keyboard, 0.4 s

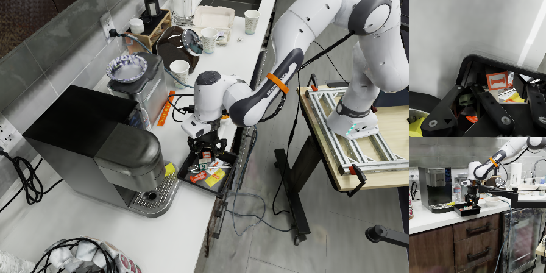R 9 807 515, -1 99 -13, 99 -1 -12, 54. Camera 833, 0 80 60, 100 0 0

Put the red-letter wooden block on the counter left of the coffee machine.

> x4
